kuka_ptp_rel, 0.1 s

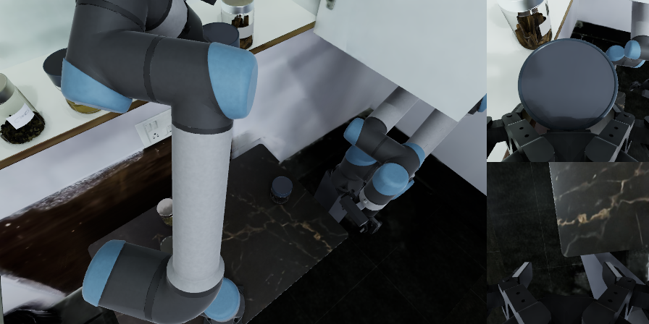R joints -152 -120 127 -98 -90 14, -134 -109 238, 1 1 -100, 97 -25 0, 85. L joints -191 -96 34 -61 -103 19, 260 124 787, 9 -57 -82, -99 -16 0, 82. Camera -127 409 1151, 39 -37 -84, -69 -72 0

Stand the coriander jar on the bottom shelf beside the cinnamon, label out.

L: PTP_REL {A1 0.34, A2 -0.14, A3 0.65, A4 -0.88, A5 0.46, A6 -1.33}
L: GRIP(42.4)
